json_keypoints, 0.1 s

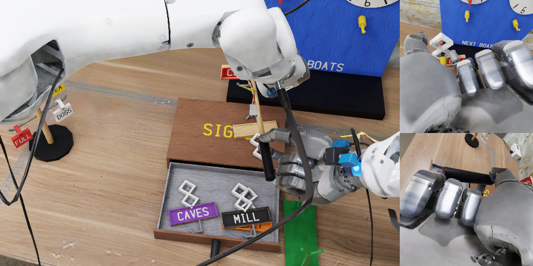R 506 -30 253, 26 96 -8, 6 7 100, 12, tips -39 -149 230, -39 -171 232, -15 -140 134, 6 -140 130, 26 -146 123. L 690 19 283, 90 40 -17, 18 -70 -69, 45, tips -45 143 226, -45 200 227, -16 156 126, 5 157 121, 24 162 112. Camera 36 -18 883, 59 12 -80, 20 -98 0
{"right": {"points": [474.3, -145.3, 262.8, 504.6, -31.0, 237.1, 506.6, -28.8, 269.1], "thumb": [-38.7, -149.2, 230.3], "index": [-38.9, -171.0, 231.7], "middle": [-14.9, -139.9, 133.9], "ring": [6.0, -140.3, 130.1], "little": [25.6, -145.5, 122.6]}, "left": {"points": [582.0, -28.4, 303.1, 696.2, -3.4, 260.7, 684.4, 42.2, 305.7], "thumb": [-45.3, 143.4, 226.1], "index": [-44.9, 199.8, 227.2], "middle": [-16.0, 156.0, 126.1], "ring": [4.9, 156.7, 121.2], "little": [23.9, 162.1, 112.1]}}

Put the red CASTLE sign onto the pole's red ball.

{"right": {"points": [474.3, -145.3, 262.6, 505.0, -30.6, 243.0, 506.2, -29.2, 262.9], "thumb": [-39.1, -148.3, 230.7], "index": [-38.7, -170.5, 231.6], "ring": [6.0, -140.2, 130.2]}, "left": {"points": [559.8, -33.0, 326.3, 675.0, -11.4, 281.5, 661.4, 40.4, 331.7], "thumb": [-46.3, 141.1, 226.4], "index": [-46.1, 203.0, 227.5]}}
